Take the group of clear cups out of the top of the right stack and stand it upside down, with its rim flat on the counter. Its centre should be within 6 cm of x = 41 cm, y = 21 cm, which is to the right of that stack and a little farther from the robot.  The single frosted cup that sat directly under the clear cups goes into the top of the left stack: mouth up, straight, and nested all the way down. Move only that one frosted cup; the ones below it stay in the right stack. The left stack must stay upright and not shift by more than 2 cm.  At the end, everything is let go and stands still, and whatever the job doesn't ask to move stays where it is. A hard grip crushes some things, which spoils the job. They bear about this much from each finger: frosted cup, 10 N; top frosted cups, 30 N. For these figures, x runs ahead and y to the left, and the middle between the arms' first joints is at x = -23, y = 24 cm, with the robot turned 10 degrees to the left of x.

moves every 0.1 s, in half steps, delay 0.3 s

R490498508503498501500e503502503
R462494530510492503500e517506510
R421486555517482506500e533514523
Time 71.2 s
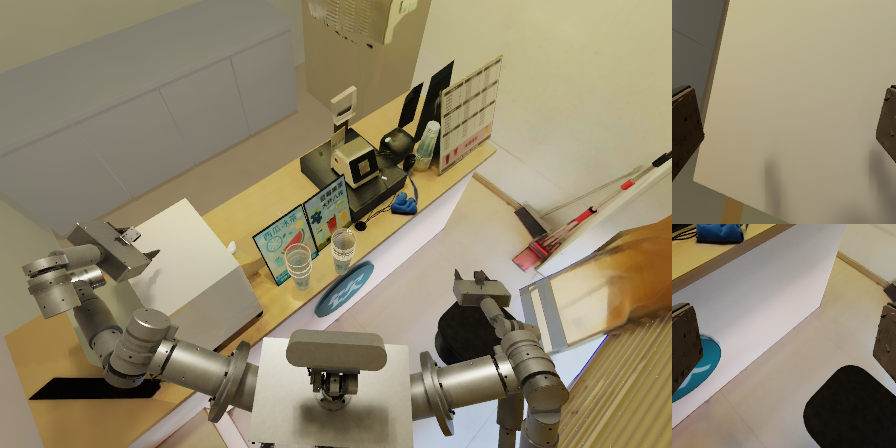C559 R623781370507561579600497494078e612757223 L380705358504582558576535445078e329717329

R382478571525474509500e546520535
R350472577530468512500e558524548
R327470567531464513500e566524558
R306470549534460515500e572524568
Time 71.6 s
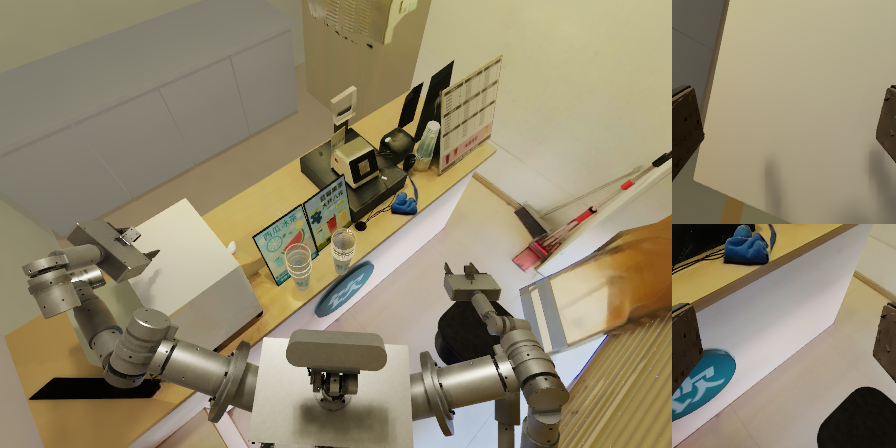C559 R611778378498554584600500503078e616759226 L380705358504582558576535445078e329717329

R303474525534458515500e577518575
R312484498531458513500e578512581
R329494476530458512500e575506584
R354508459525460509500e570500584
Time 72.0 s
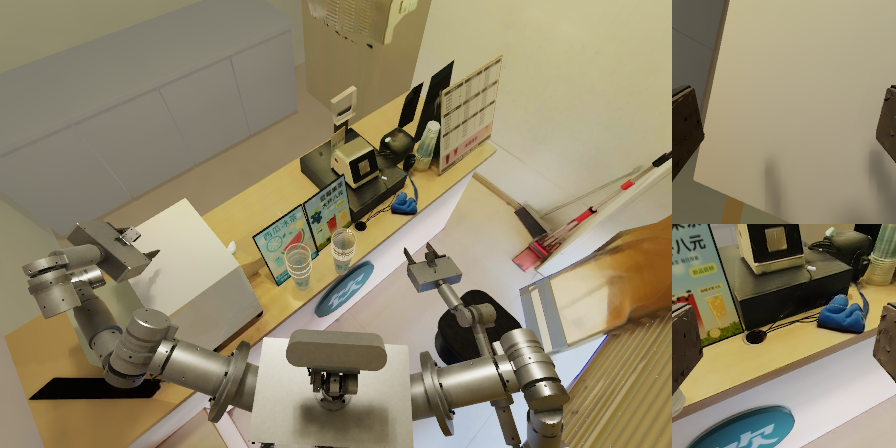C559 R573772391469530590595506530078e629764238 L380705358504582558576535445078e329717329

R385520449520464507500e565496582
R415524448517470506500e555490573
R443526454514476503500e543490558
R464524465511482500500e532490543
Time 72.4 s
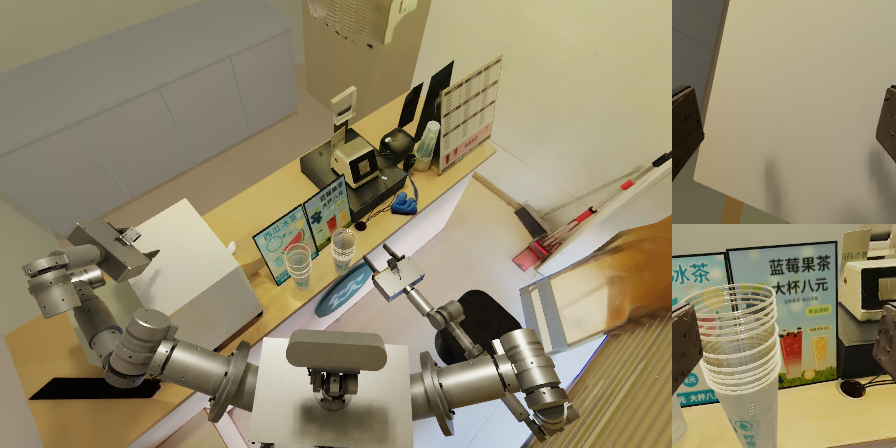C559 R534771383439507579579504561078e644765257 L380705358504582558576535445078e329717329

R484516481505490502500e519492527
R498508494e508496510
R504502500
R505502502
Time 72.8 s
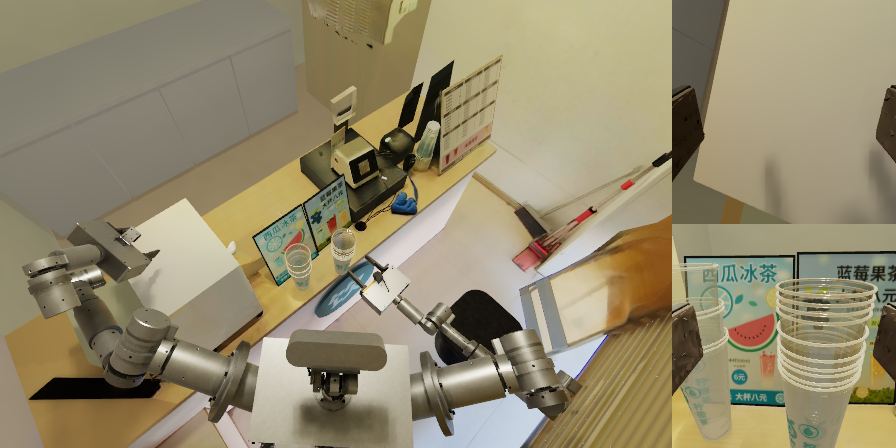C559 R525775375429500570570501571078e651764266 L380705358504582558576535445078e329717329

R505502502
R505502502
R505502502
hold
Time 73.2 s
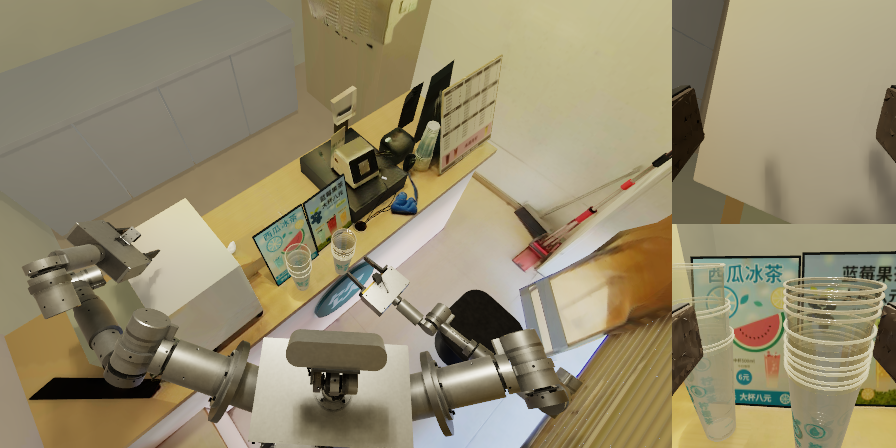C559 R525776375428499570570500572078e652763267 L380705358504582558576535445078e329717329

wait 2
L510500503500504500500e501498502
L534500510498516501500e501492508
L566500519494532502500e502482516
L598500523493544503500e505472524
L621504523493554503500e507466529
L637506520492560501500e511462532
L646510515490562497500e511456534
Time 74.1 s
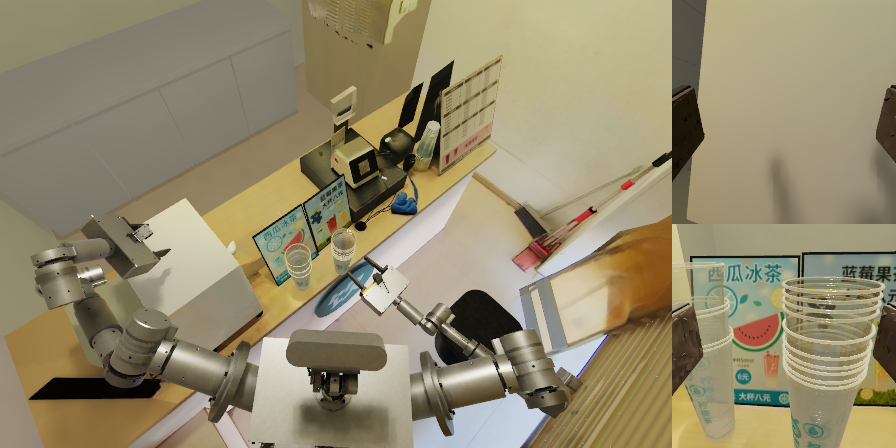C559 R525776375428499570570500572078e652763267 L390705360513583554565534432078e329715331

L648512510490560496500e513454533
L645516507491556493500e515452533
L639516507492550490500e514452531
L625516510493542488500e515454526
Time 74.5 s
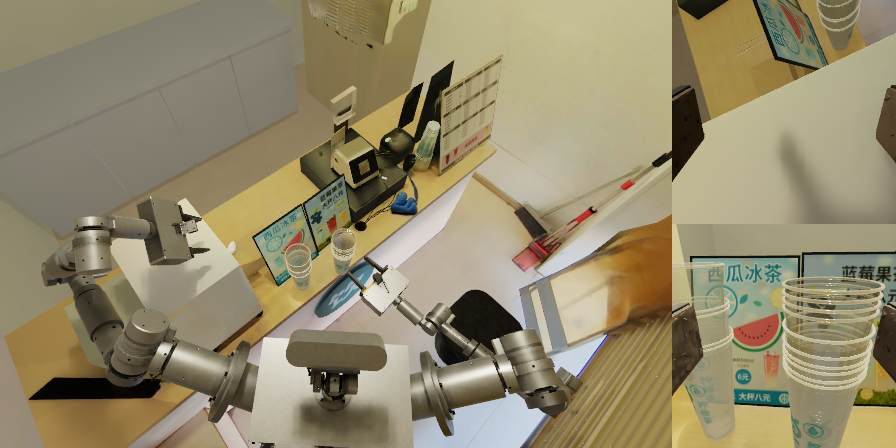C559 R525776375428499570570500572078e652763267 L424708364537586534523527407078e332705339

L607516515495536487500e513458521
L589516518497528488500e511464517
L569512517500518489500e510470513
L550508517501512491500e508478510
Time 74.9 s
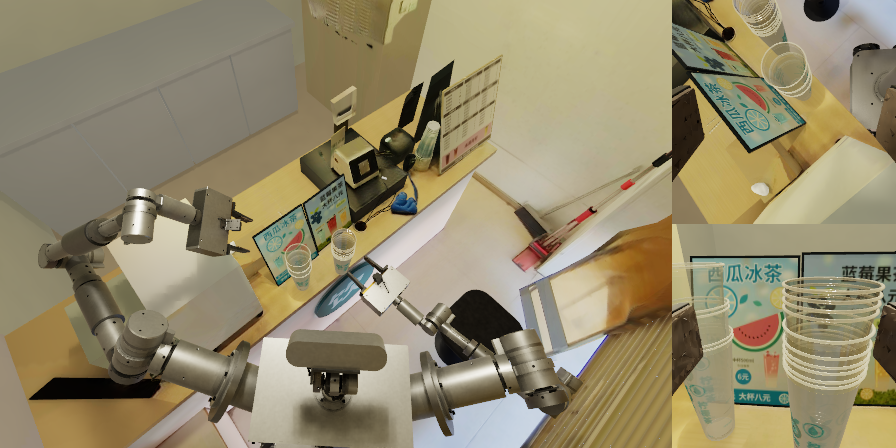C559 R525776375428499570570500572078e652763267 L448711366551584517495522403078e334697344

L529506512500508496500e504488505
L510502504e501496502
hold
hold
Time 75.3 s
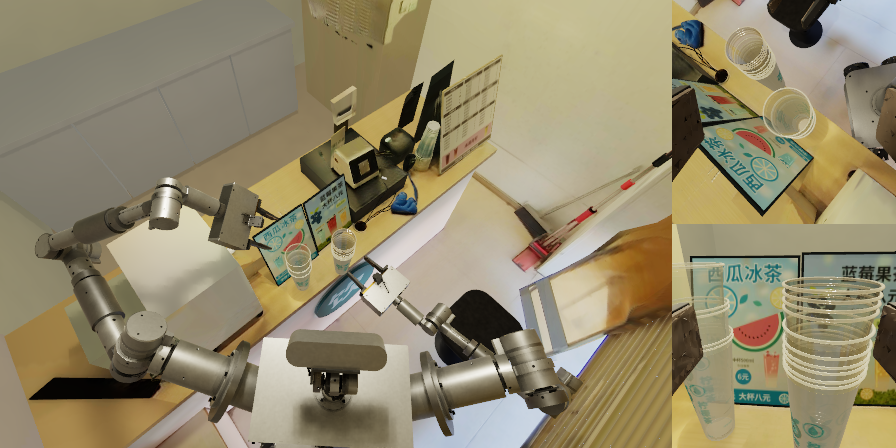C559 R525776375428499570570500572078e652763267 L462713370559580509484523404078e336691347

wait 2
L505504502e503502503
L520514507496506501500e518504519
L542530513495512504500e537504539
L563546518496518506500e559502556
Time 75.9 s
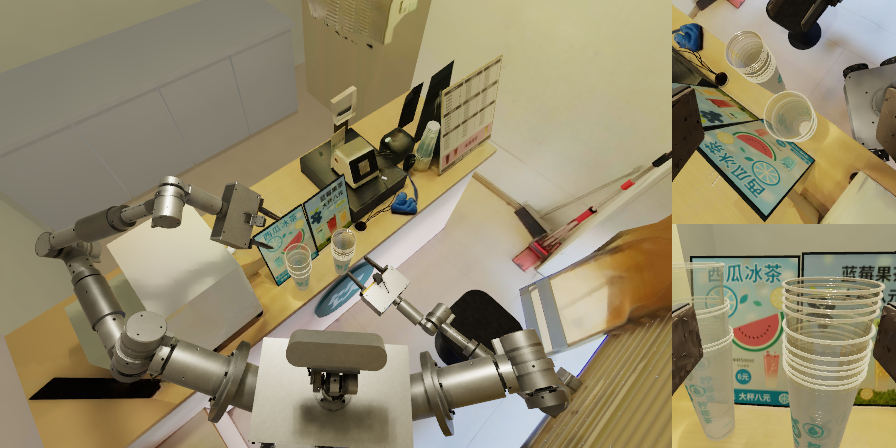C559 R525776375428499570570500572078e652763267 L462714370559580509483523404078e339691349

L581562519495522509500e579498568
L594578519497526514500e601490574
L599590516501530519500e618480575
L598602515505530524500e633472570
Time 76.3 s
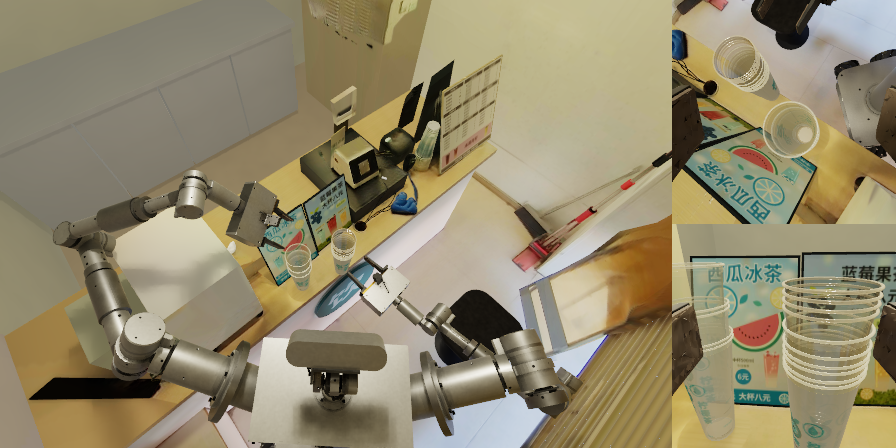C559 R525776375428499570570500572078e652763267 L474723374556583498471518406078e350690358

L592610515509530529500e642464559
L579610520515532533500e648456547
L563602529520530533500e644452531
L547590537523526532500e633452516
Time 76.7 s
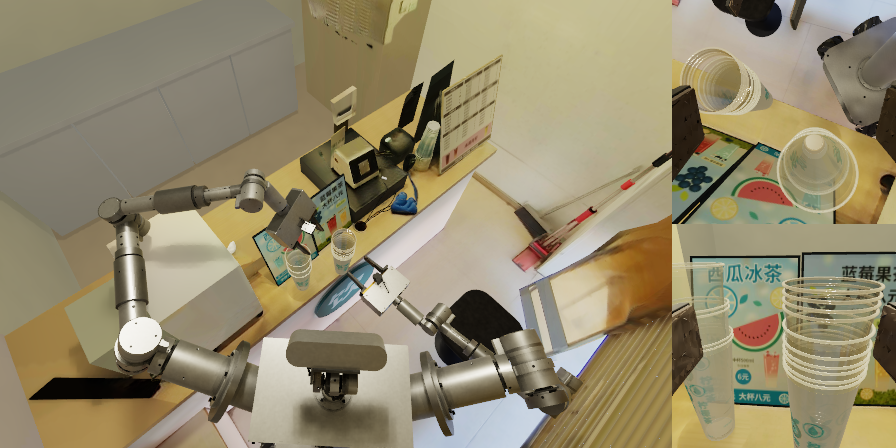C559 R525776375428499570570500572078e652763267 L492742378542590490452514414078e371687371

L534574542524522527500e618456505
L524556544520518524500e598462497
L513536538516514519500e575472494
L507518523511508511500e543482494
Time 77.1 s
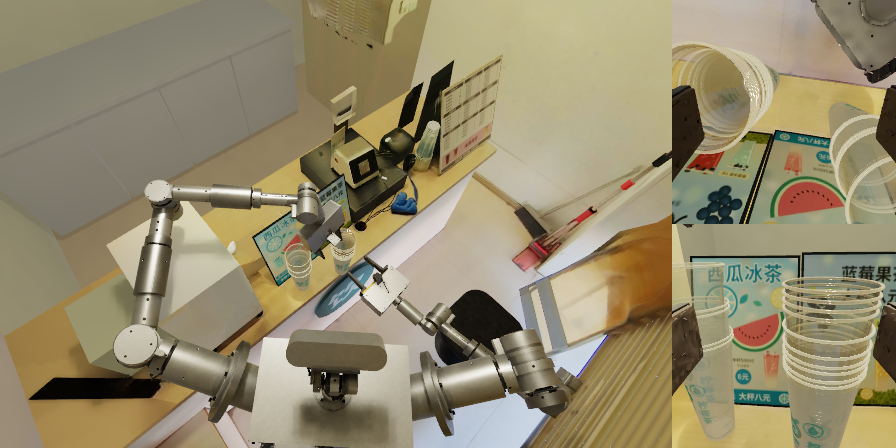C559 R525776375428499570570500572078e652763267 L503763385519598497432511427078e399678377

L504506509506504504500e516494498
hold
hold
hold
